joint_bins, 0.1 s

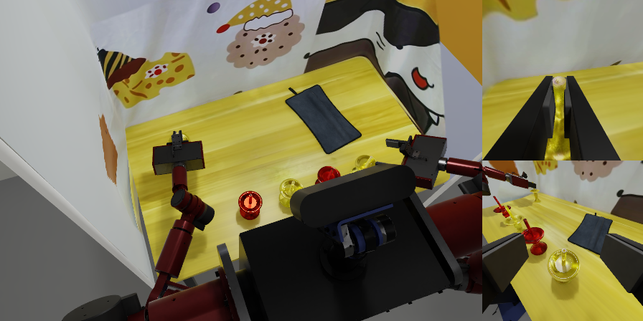R joints 87 -85 116 113 -117 80 -59, 292 -381 171, 66 61 -44, 67 -74 0, 78. L joints 61 109 -60 -56 50 32 -54, 590 181 105, 93 -16 -34, -17 -98 0, 7. Camera -89 196 1169, 44 -15 -88, -32 -95 0

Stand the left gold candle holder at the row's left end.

128 128 128 128 128 128 128 254 128 128 129 124 123 131 133 0
